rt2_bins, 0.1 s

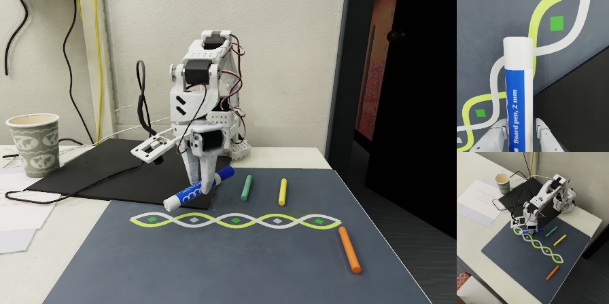R 233 18 49, 9 3 -100, -62 -78 -7, 16. Camera 654 133 264, -92 -17 -35, -19 98 1

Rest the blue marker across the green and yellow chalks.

0 125 132 128 129 131 119 252
